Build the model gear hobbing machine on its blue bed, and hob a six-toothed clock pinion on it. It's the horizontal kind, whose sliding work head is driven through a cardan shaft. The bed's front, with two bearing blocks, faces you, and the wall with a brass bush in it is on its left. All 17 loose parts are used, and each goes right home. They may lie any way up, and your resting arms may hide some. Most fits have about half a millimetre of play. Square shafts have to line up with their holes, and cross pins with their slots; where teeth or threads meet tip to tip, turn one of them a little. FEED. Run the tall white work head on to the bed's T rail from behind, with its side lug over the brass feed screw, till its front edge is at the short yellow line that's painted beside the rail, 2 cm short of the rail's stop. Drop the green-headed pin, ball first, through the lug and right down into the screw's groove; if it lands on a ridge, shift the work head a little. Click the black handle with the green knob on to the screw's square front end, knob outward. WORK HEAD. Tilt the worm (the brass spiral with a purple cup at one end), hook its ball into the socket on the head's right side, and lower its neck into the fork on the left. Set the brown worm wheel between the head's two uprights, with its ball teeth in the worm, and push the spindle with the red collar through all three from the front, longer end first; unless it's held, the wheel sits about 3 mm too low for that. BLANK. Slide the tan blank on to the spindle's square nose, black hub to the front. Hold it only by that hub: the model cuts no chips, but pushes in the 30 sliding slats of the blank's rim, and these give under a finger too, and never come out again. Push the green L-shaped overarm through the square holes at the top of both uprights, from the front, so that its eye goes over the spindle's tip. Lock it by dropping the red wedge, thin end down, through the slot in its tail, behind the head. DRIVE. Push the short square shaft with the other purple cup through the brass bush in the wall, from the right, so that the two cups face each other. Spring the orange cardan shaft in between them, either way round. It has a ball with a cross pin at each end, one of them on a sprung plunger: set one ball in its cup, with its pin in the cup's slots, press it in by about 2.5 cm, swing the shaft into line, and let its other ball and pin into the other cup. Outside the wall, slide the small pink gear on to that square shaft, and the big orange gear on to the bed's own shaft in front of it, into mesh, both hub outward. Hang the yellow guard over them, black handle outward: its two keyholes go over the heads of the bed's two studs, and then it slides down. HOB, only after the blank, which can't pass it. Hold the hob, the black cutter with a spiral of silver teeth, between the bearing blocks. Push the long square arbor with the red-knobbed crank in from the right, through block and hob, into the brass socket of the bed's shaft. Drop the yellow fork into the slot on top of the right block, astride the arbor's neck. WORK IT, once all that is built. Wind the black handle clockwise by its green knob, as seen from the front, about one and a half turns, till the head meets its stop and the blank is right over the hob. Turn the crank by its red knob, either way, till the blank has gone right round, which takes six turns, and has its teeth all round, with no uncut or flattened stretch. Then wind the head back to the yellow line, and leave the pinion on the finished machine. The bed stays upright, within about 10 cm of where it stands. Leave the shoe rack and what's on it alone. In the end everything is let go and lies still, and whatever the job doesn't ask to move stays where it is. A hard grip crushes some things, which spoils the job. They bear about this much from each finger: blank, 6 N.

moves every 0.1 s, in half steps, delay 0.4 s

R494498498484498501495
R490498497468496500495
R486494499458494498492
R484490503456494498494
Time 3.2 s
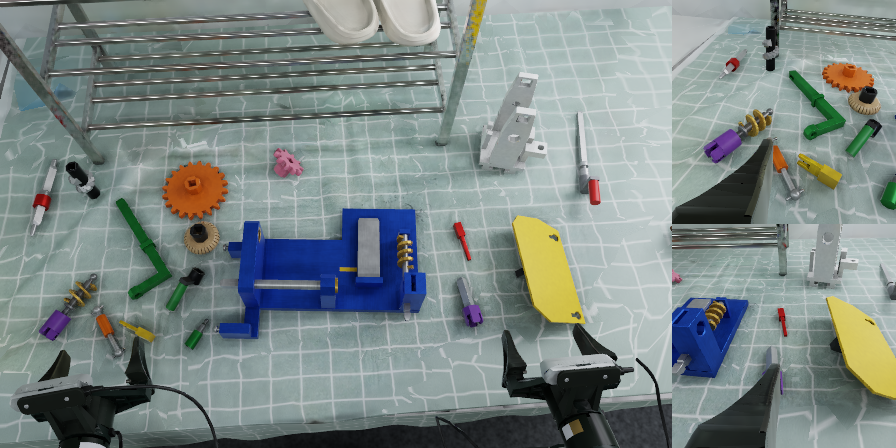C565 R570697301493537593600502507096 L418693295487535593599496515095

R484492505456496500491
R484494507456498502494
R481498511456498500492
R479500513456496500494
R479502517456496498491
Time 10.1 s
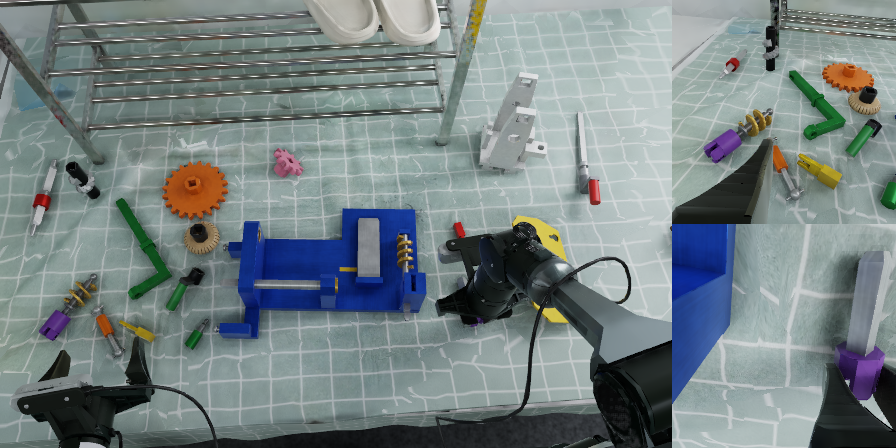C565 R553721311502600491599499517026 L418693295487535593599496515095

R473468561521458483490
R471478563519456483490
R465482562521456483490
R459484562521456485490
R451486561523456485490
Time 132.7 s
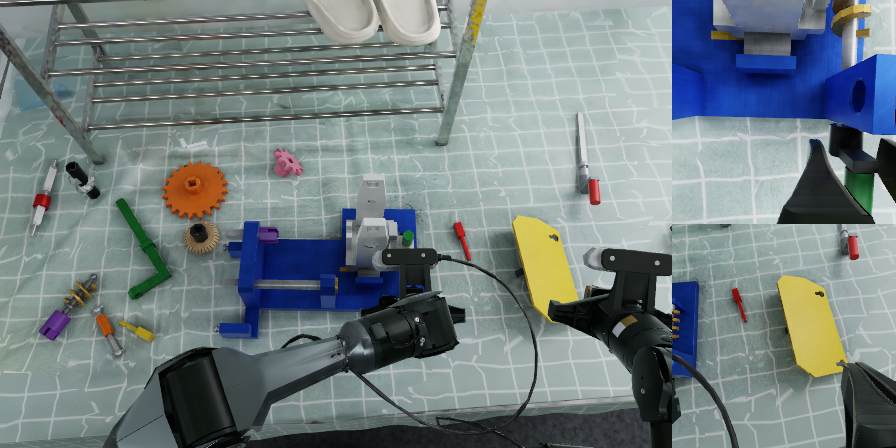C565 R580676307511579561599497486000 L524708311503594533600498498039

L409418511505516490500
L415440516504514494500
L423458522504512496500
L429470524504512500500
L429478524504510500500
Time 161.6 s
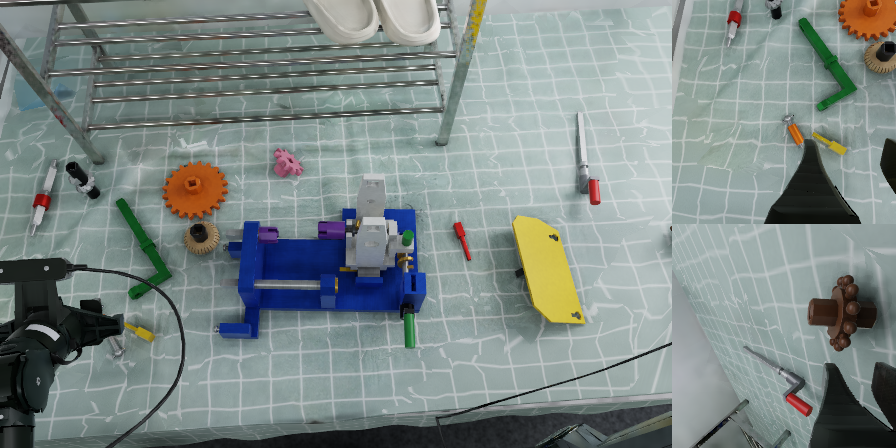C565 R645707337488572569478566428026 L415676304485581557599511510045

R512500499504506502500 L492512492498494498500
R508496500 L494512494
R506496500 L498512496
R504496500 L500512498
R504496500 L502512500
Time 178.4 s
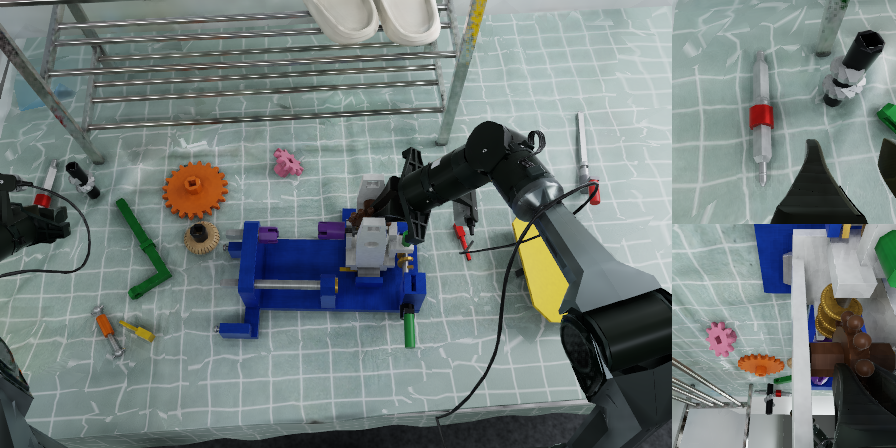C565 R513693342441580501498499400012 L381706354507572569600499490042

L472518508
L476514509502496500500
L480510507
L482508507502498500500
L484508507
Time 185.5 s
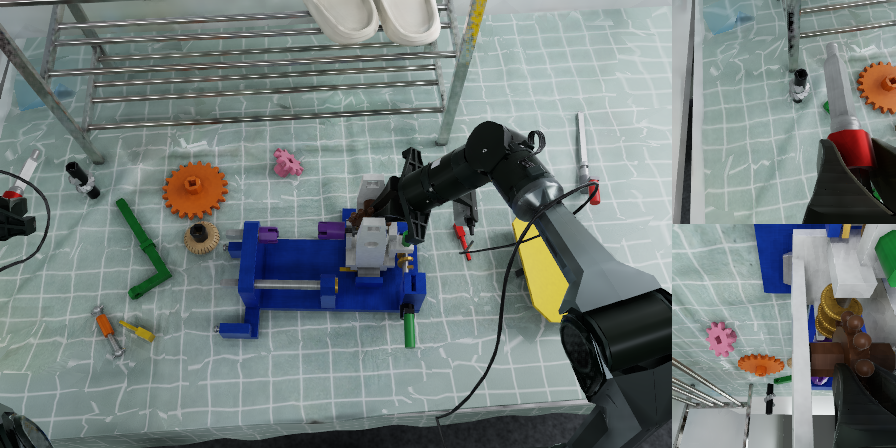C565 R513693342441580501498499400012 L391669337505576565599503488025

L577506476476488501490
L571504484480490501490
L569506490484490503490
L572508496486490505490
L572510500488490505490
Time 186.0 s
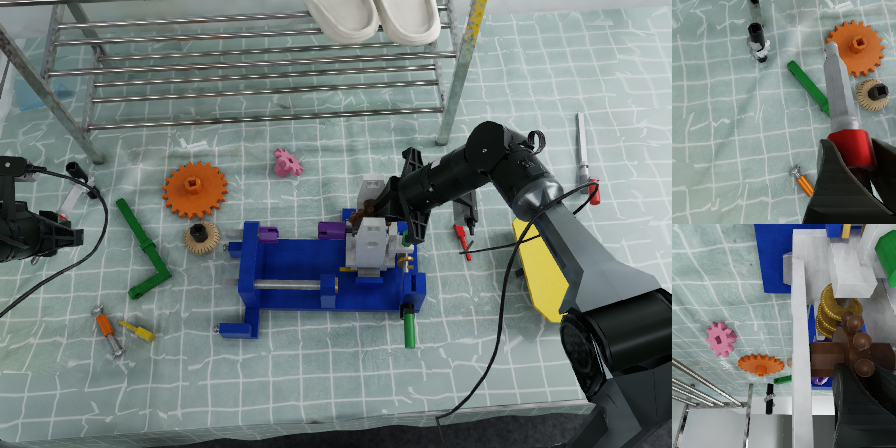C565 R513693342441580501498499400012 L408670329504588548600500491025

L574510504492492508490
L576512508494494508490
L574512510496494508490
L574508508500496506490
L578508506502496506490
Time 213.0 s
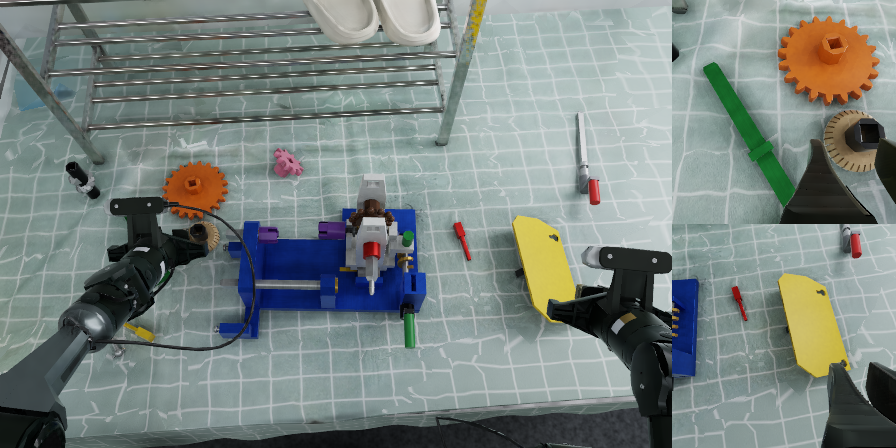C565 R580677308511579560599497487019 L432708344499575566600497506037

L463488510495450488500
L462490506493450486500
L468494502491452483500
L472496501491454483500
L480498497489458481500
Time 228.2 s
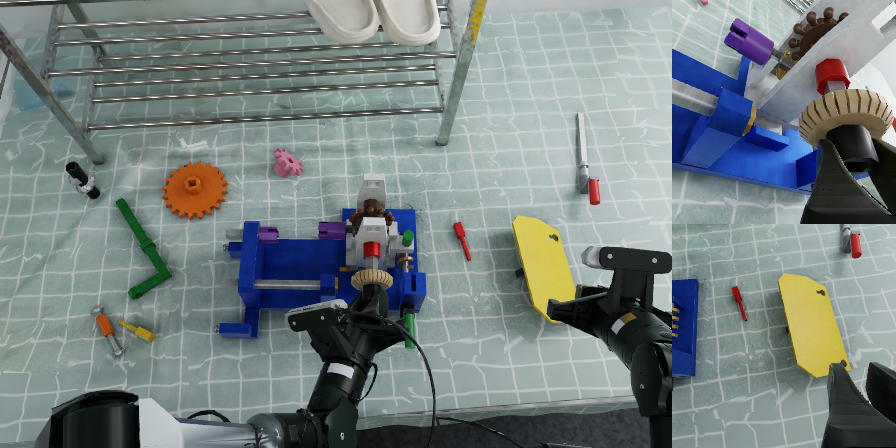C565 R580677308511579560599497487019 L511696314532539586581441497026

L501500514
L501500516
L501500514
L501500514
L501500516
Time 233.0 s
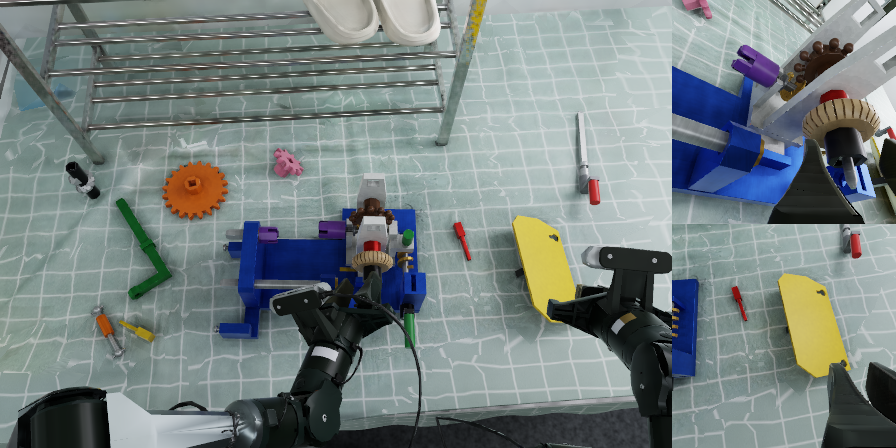C565 R580677308511579560599497487019 L506692317534540585579439497043

L464508538476518501500
L462512536476516505494
L460508542476514507494
L458508544477512509500
L450506543477510511500
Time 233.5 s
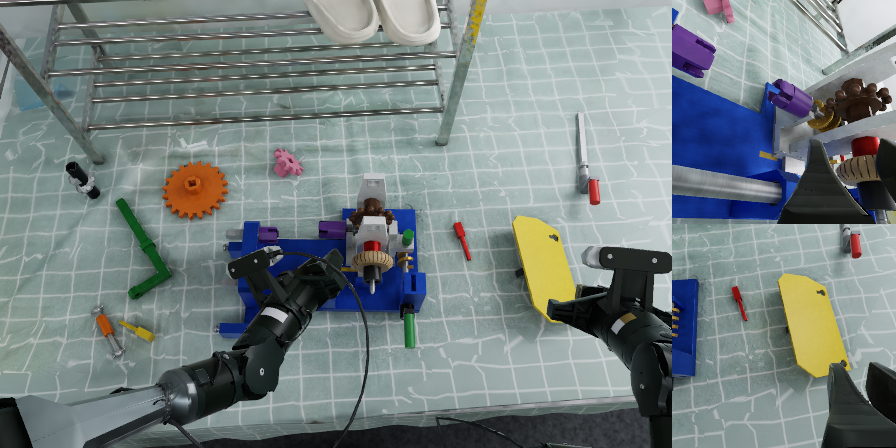C565 R580677308511579560599497487019 L493692327542548577575434501038

L442508541477508513500
L440512537475508513500
L434512531475508513500
L429510526475506511500
L429508522477506511500
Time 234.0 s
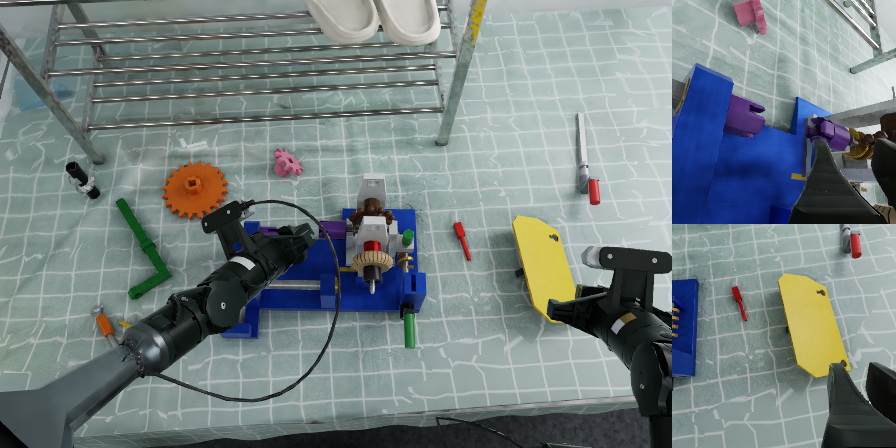C565 R580677308511579560599497487019 L483693338543561567578437507032

L427510516477506513500
L423510512475506513500
L423510508475504511500
L420510502473502511500
L418512498474498509500
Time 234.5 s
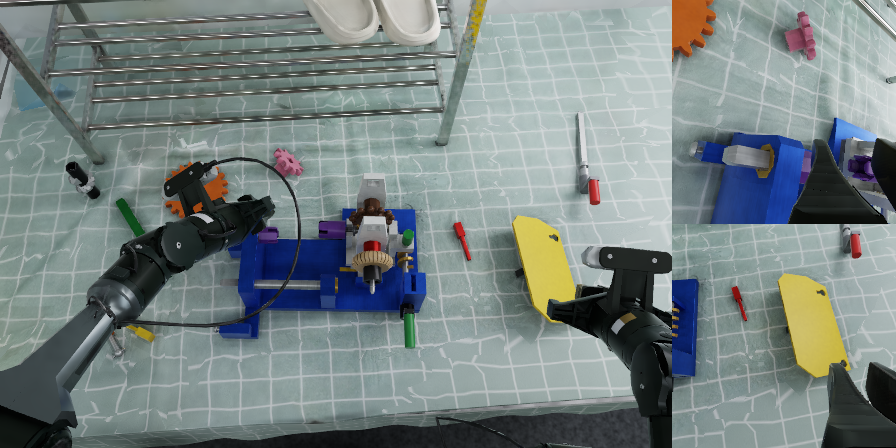C565 R580677308511579560599497487019 L468694347539573556581444516032

L420512496472498508500
L420514492472496508500
L418516490470494508500
L419516488470494508500
L419520488470492508500
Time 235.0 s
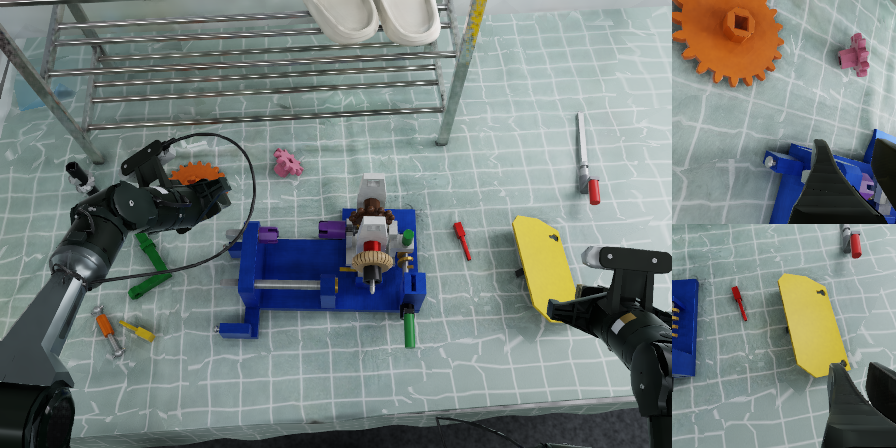C565 R580677308511579560599497487019 L450695350533583545584453525032

L418526490468490508500
L433524488472490508500
L440534495472488508500
L448538501471488510500
L454540504474488509500
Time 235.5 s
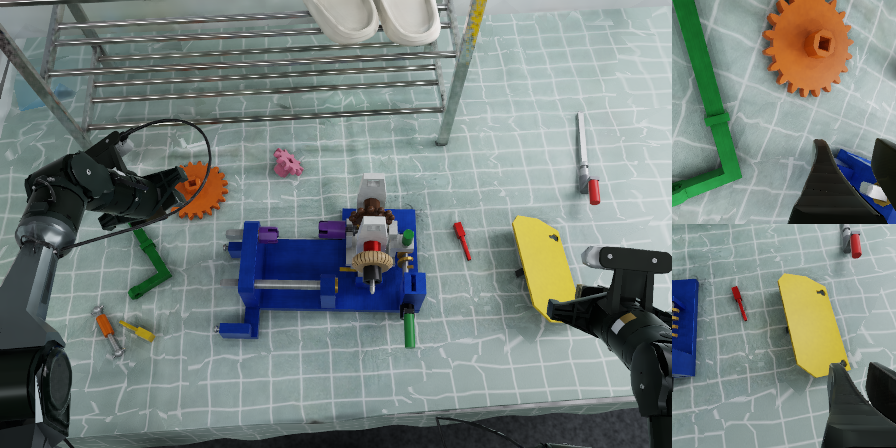C565 R580677308511579560599497487019 L433698351526591531585463538032

L470526496482492507500
L476522493484494505500
L478518495486494505500
L478518495486494505500
L478518493486494505500
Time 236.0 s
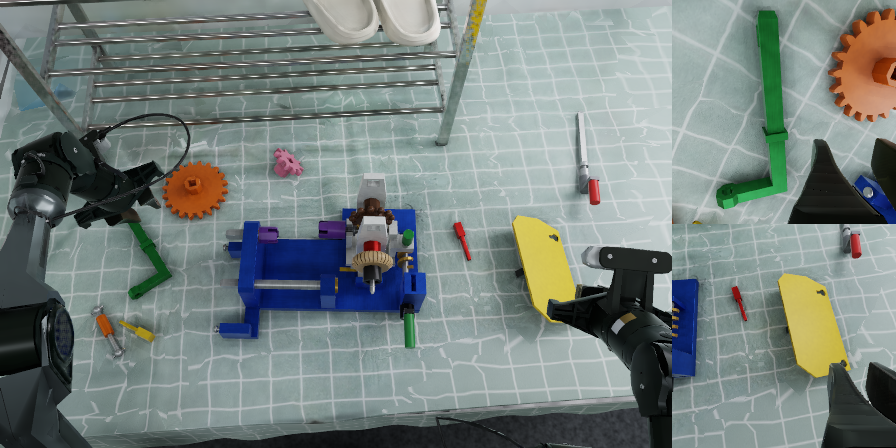C565 R580677308511579560599497487019 L421705353518597517583476551032

L482514491488494505500
L484512491488496505500
L484510491490496503500
L484512493490496503500
L486510491490496503500
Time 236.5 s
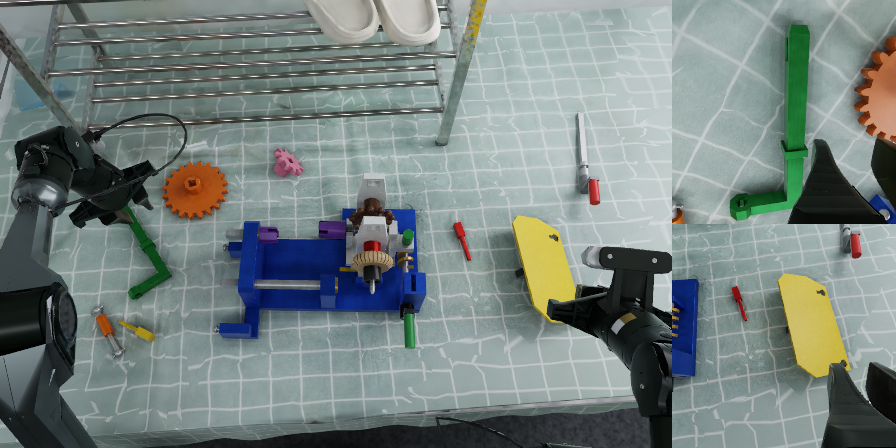C565 R580677308511579560599497487019 L416709354514598512581482556032

L492506492492498504500
L497502490492500502500
L499500490
L501498488
L501500488
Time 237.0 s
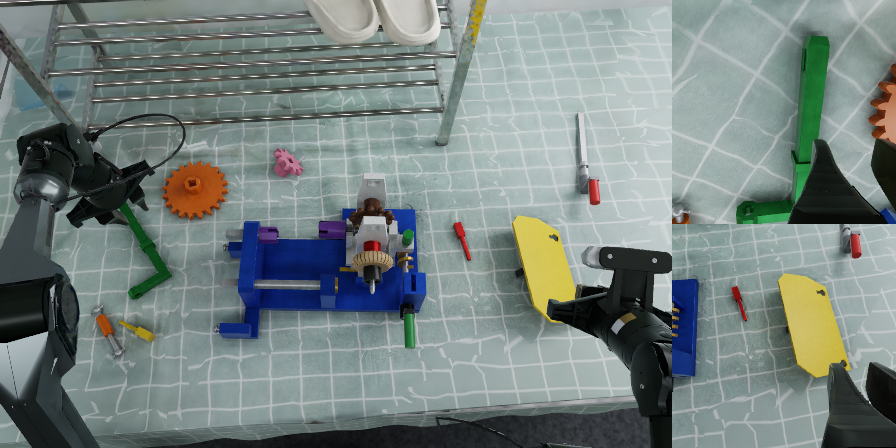C565 R580677308511579560599497487019 L414712355511599509580486559032

L499500490
L500498494
hold
hold
hold
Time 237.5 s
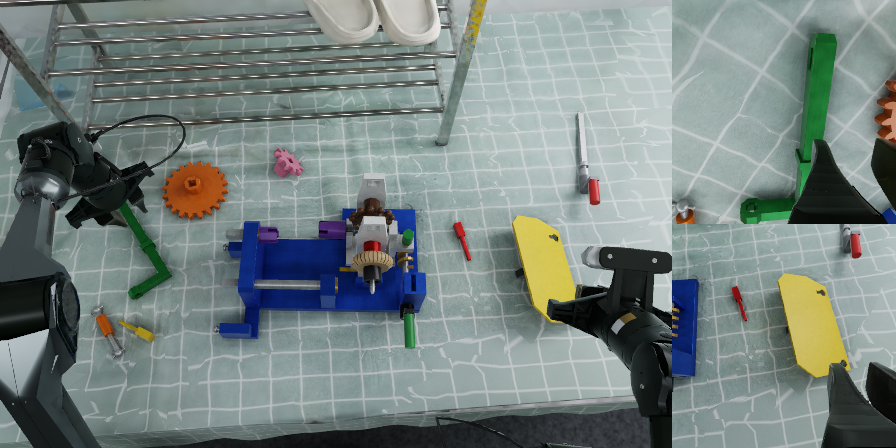C565 R580677308511579560599497487019 L413712354511599506580488559032

hold
L502512496507500512500
L505524490513500527500
L505538490516504533500
L508540494518506529500
L504528500515506521500
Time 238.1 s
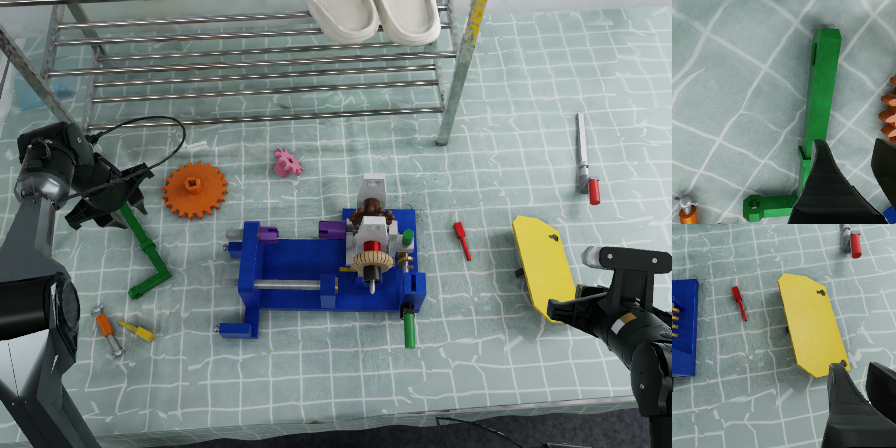C565 R580677308511579560599497487019 L413712353510599505580489559032

L500524504509502511500
L498520508506502504500
L498520506
L500524504
L500528502
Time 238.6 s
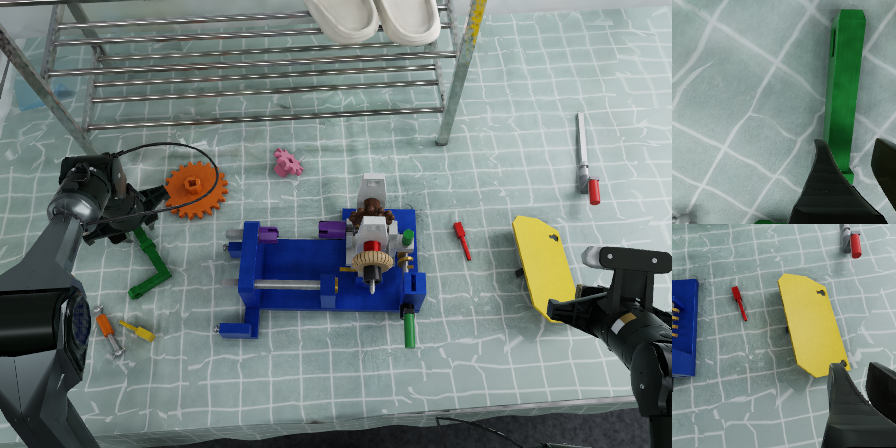C565 R580677308511579560599497487019 L414720350493599511582500557032

L498528500
L498526500
L498520498498500500500
L496512496
L496510496
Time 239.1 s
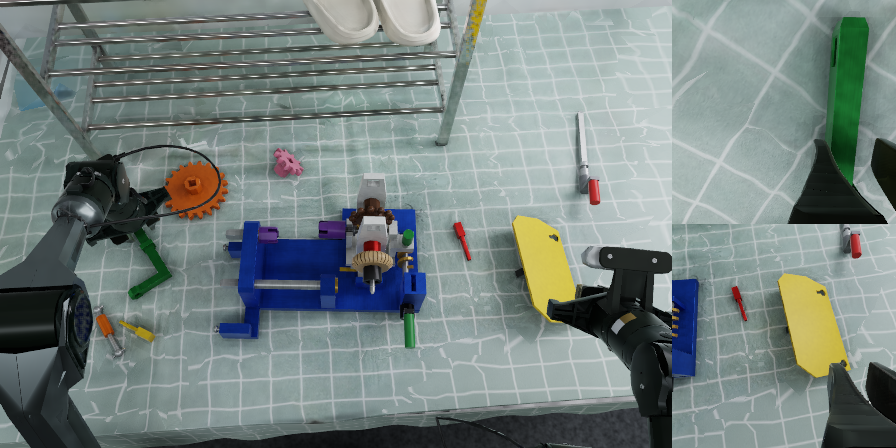C565 R580677308511579560599497487019 L414722351492599514582499557032

L496508498
L498508498
L498508498
L498508498
L498508498
L498508498
L500506498
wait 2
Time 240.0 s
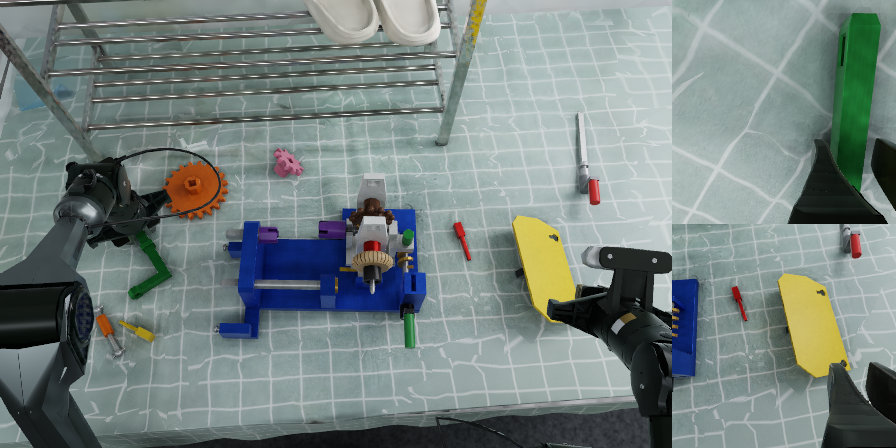C565 R580677308511579560599497487019 L413724351492599513582500557032

hold
hold
L500500500500500500468
L500500500500500500468
L500500500500500500483
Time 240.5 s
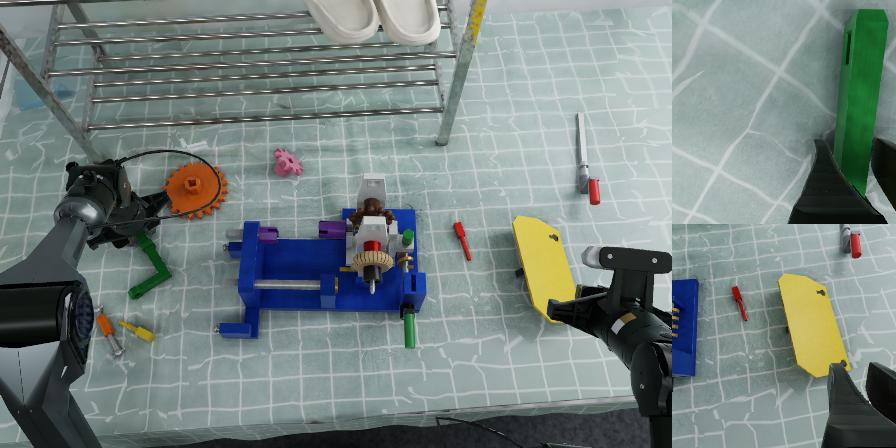C565 R580677308511579560599497487019 L413725351492599513582500557032

L500500500500500500485
L500500500500500500485
L500500500500500500485
R475488513497496510505 L508470498502500496490
R450478527495494518505 L516442499502500494490
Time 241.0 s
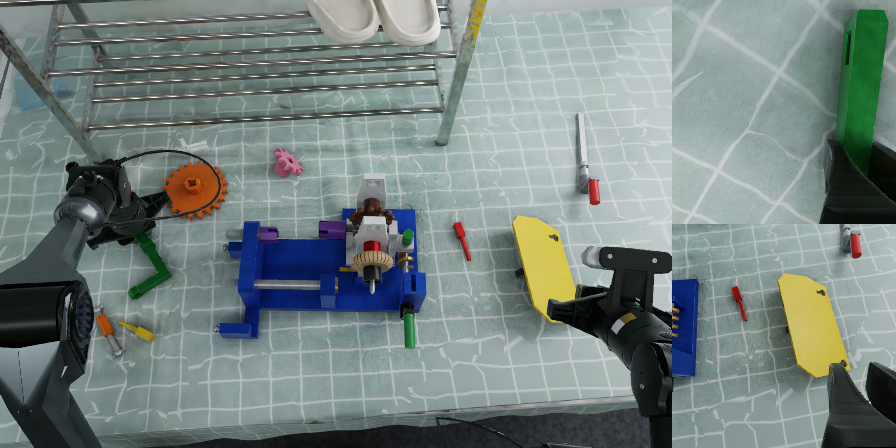C565 R580677308511579560599497487019 L413725351492599513582500557016

R432466536495494526500 L522418497502500492490
R446480527493496522500 L520422501504500492490
R447484525491496520500 L536422502509502486490
R438482527491494518500 L552422499511502483490
R428478532491492520500 L564416497513504479490
R449486523491496516500 L550430501511502483490
R445488519491496514500 L552430499511504481490
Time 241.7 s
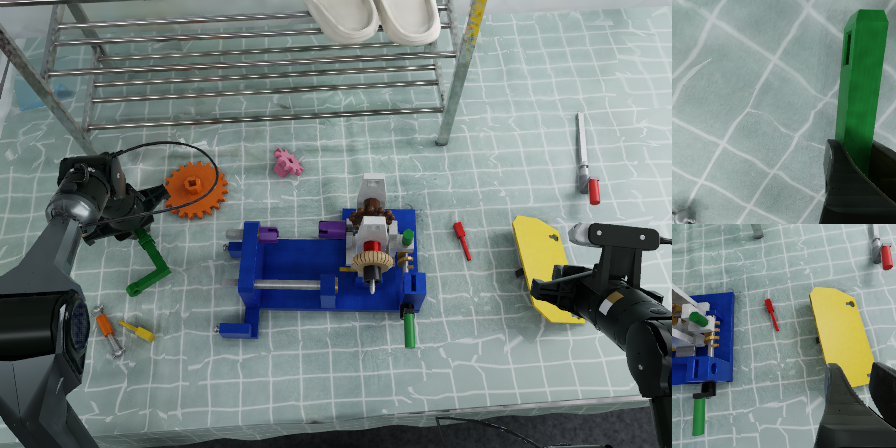C565 R571671313500580560599507491023 L415717350495599512582497557016

R433486518489494515500 L558424495513504479490
R423482522487494517500 L567414492515506477490
R419482520487494517500 L571412488515508475490
R415486516485494517500 L575416482513510473490
R415488512485494515500 L573420480511510473490
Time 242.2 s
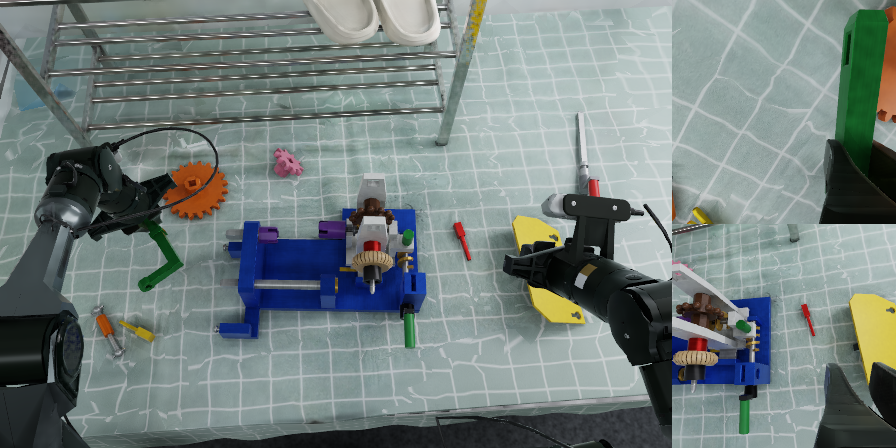C565 R559667318488581558598517496023 L424707349506598517581485557016

R414490505485494515500 L577424476511512473490
R412490501485494513500 L580426472512514471490
R414492499483494513500 L580430472512514471490
R414496495483494513500 L582436470510516470490
R412496489483492511500 L584440468510516470490
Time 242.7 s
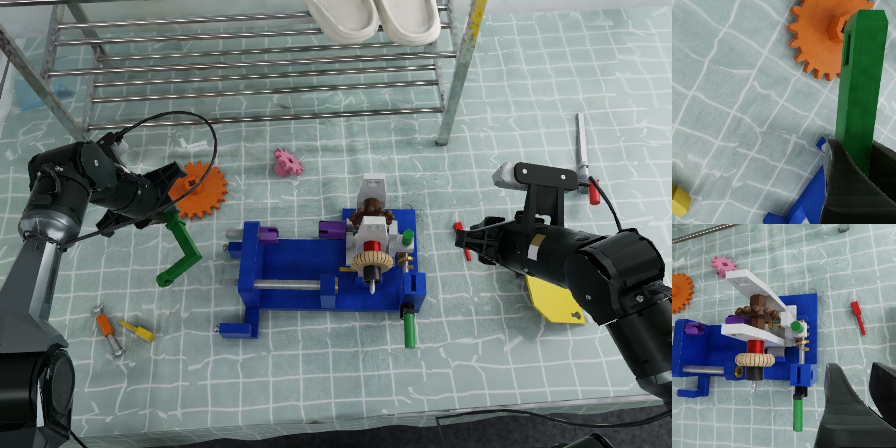C565 R542664323477583551596527500023 L435693346522594524579468552016

R413498487483492511500 L582442468510518470490
R413498483483494509500 L582446468510518468490
R413500479481494509500 L582450470510518468490
R415502475482494507500 L580452472510516468490
R415502473484494507500 L580458472510516468490
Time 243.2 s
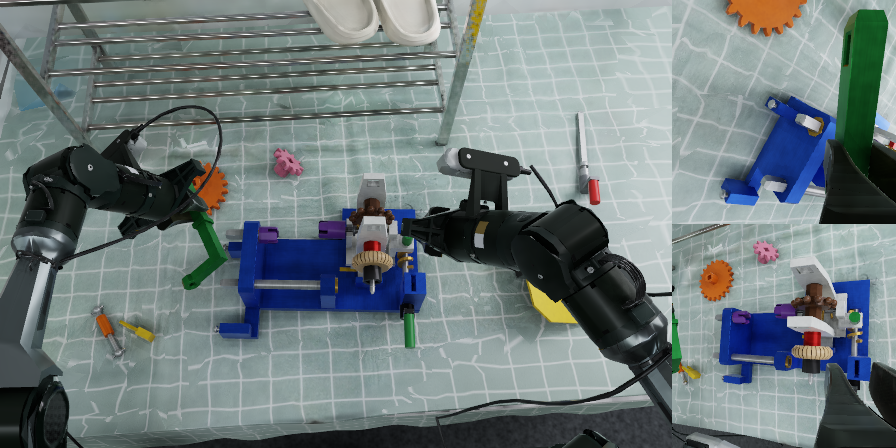C565 R524661323467584543593536502023 L449684342541587527576451544016

R416504469486494507500 L580462472510514466490
R421504470486494505500 L573464476510514468490
R425516476488494503500 L573468478508512468490
R433524482490496503500 L571468478508510468490
R441528487492496502500 L567470480508508470490
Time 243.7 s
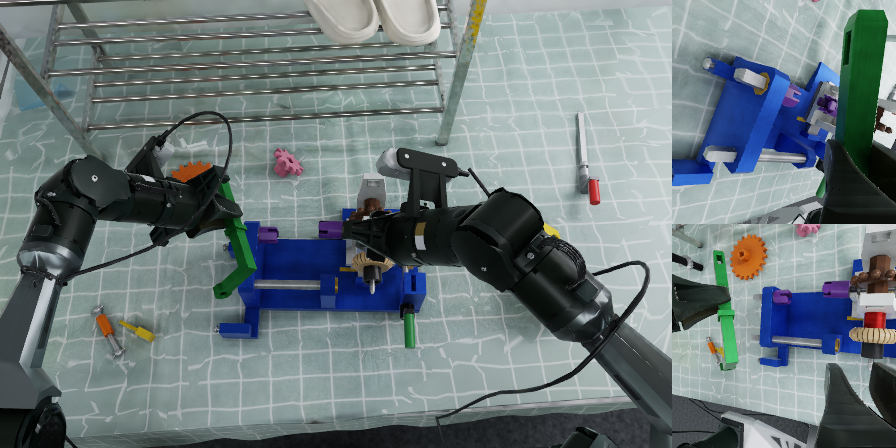C565 R506660319459585534591542503023 L464679337559577525569436535016

R454518494 L551470485507506476490
R472508499 L543470486507504478490
R484502501 L539470488507504478490
R490500503 L537470488507504480490
R492500504 L533468488507502480490
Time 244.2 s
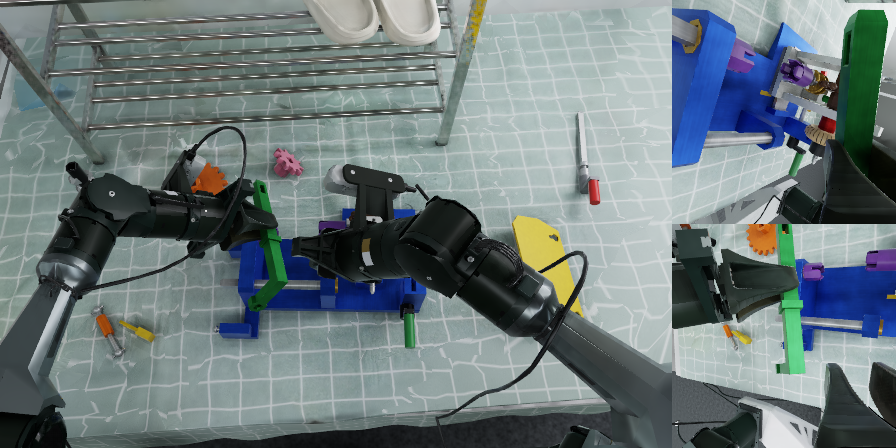C565 R493664314456586526590544504023 L476678332573565521558424530016

R494500506 L531468490505502482490
R494500506 L529470490505502484490
R494502504 L529470490507502484490
R496502502 L527472489505502484490
L523470491507502486490
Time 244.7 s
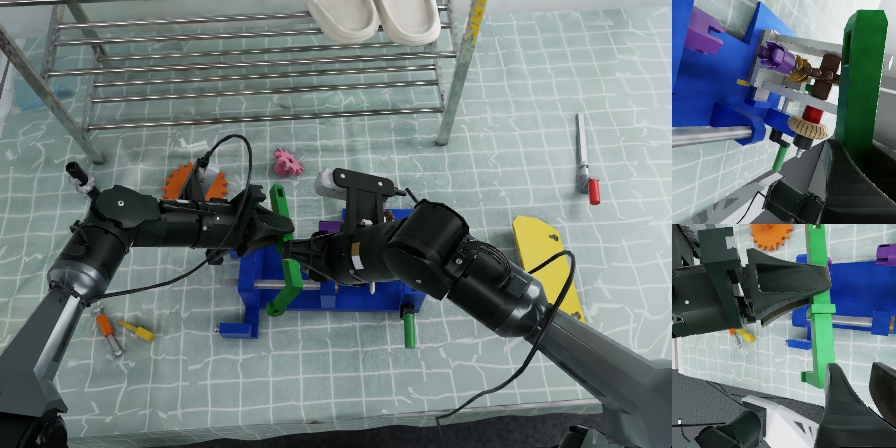C565 R491664313456586526589545504023 L482677331580557521551419528016

L516470493507502490490
L512472495504502492490
L510472495504502492490
L510472495504502492490
L510472495504502492490
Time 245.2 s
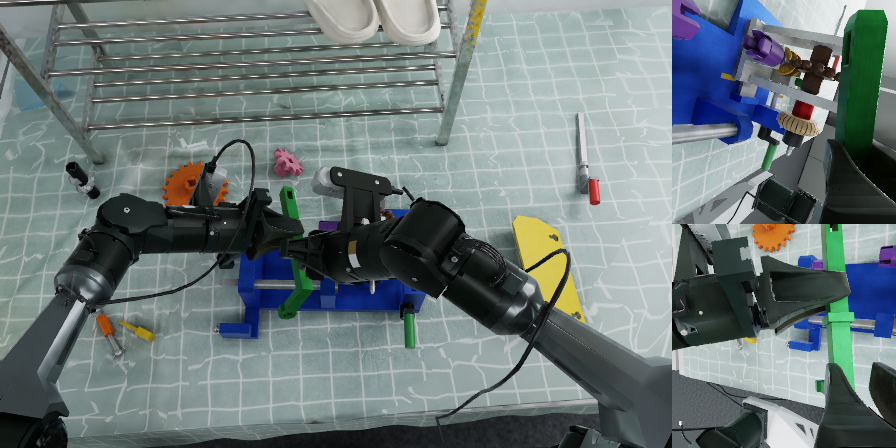C565 R490665314456586526589545504023 L485677330583552521546416528016

L508476496504502494490
L506484496
L504490496
L504494498
L502496498
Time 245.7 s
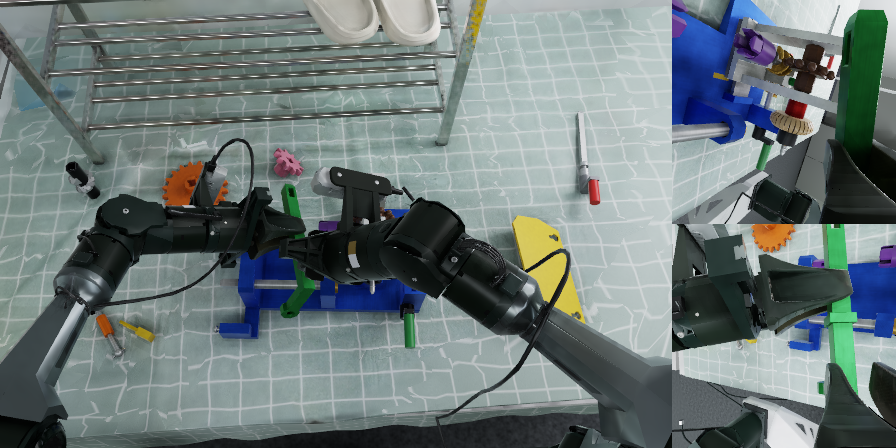C565 R490665314455586526589545504023 L486675330584550522544414527016

hold
hold
hold
hold
hold
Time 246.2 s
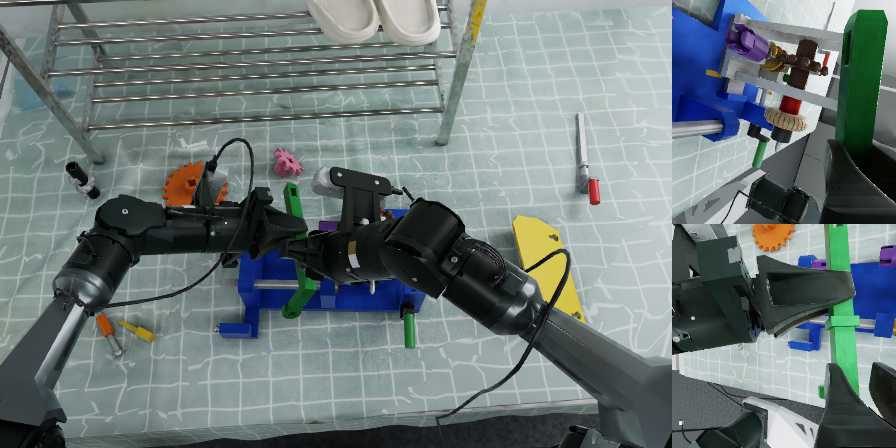C565 R490665314455586526589545504023 L486674329584549522544414526016

hold
R496518508500498500500
R491532514502496500500
R489542515502494500500
R489544511
R490538507
R492530504
R492526502
R494524500
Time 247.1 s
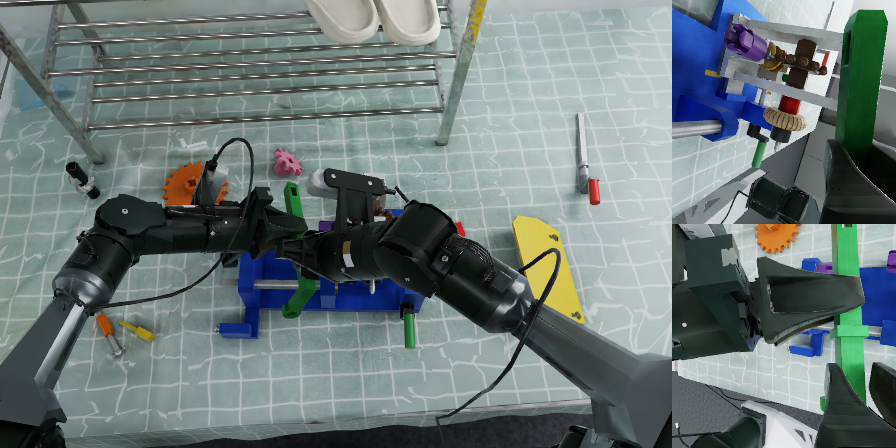C565 R488668316454585527589546506023 L486674329584549522544414525016

R494524500
R496522498
R496514498
R498508498498500500500
R500504496
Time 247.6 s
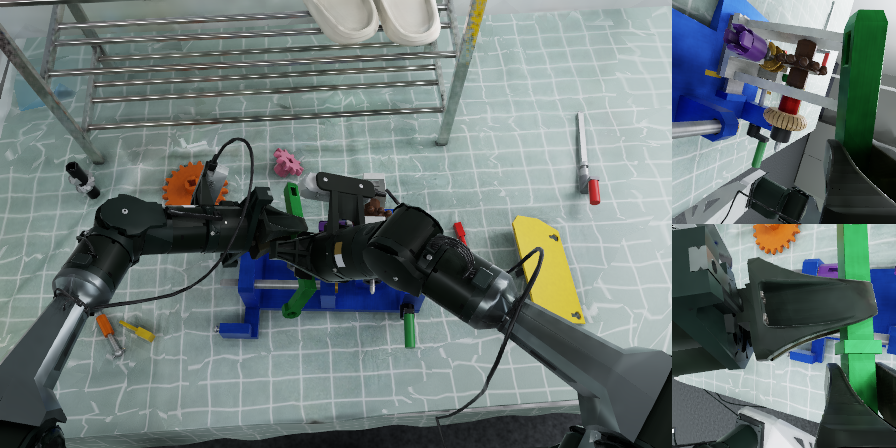C565 R486672317454585527589546507023 L486674329584549522544414525016

R500504496
R500504496
R500504496
R500504498
R502504498
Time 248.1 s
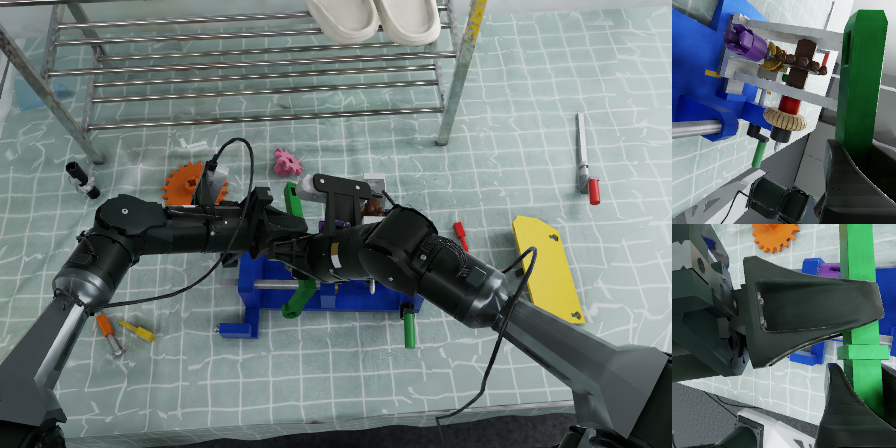C565 R485674318454585527589546506023 L486674329584549522544414525016

R502504498
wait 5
R500498500500500500477
R500498498500500500477
R500498498500500500485
R500498500500500500485
